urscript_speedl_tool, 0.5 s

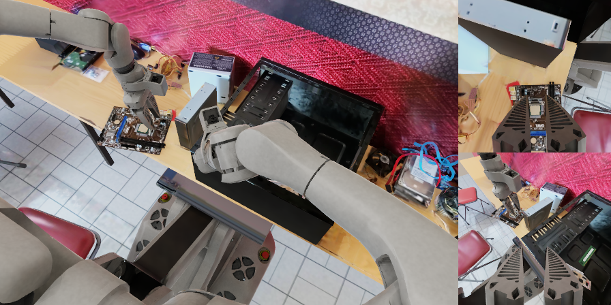R -46 738 441, -17 85 50, 94 0 33, 60. L -247 886 655, 13 99 -2, -18 0 -98, 42. Camera 957, 0 86 51, 100 0 0

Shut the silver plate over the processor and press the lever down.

speedl(in_tool([0.000, 0.000, 0.000, 0.00, 0.00, 0.00]), a=5) # right
rq_move(127) # right
speedl(in_tool([-0.016, 0.000, -0.009, 0.00, 0.00, 0.00]), a=5) # left
rq_move(166) # left
